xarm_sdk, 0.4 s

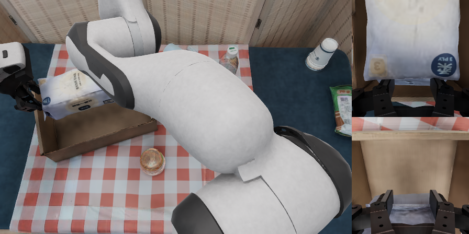R 628 159 188, -7 19 -98, -94 -33 0, 47. L 553 382 204, 8 -18 -98, -94 -34 -1, 47. Camera 209 -22 852, 41 2 -91, 1 -100 -1
right.set_servo_cartesian([627.8, 159.3, 188.2, 179.8, 11.7, -70.9])
right.set_gripper_position(466)
left.set_servo_cartesian([553.1, 382.1, 203.8, -179.5, -11.3, -70.0])
left.set_gripper_position(471)

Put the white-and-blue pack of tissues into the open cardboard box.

right.set_servo_cartesian([625.1, 165.2, 183.9, 179.6, 12.1, -70.8])
right.set_gripper_position(463)
left.set_servo_cartesian([553.8, 372.8, 200.0, -180.1, -12.1, -70.3])
left.set_gripper_position(467)
